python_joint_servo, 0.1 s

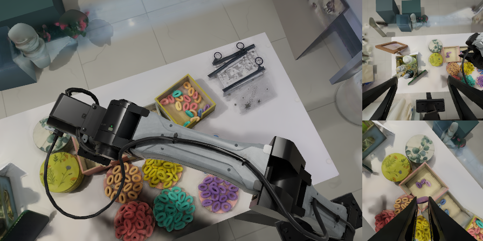R joints 51 135 128 -58 -1 0, 355 126 126, 26 34 -90, 78 -63 -1, 23. L joints 12 77 99 -83 6 12, 279 350 319, 48 -1 -88, -3 -100 -1, 98. Camera 150 -4 759, 28 -10 -96, -35 -94 0
right.servo_j([0.882, 2.361, 2.241, -1.008, -0.016, -0.002])
right.gripper.move(0.023)
left.servo_j([0.209, 1.347, 1.726, -1.456, 0.107, 0.211])
left.gripper.move(0.098)

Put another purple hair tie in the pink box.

right.servo_j([0.900, 2.503, 2.270, -0.920, -0.001, 0.098])
right.gripper.move(0.019)
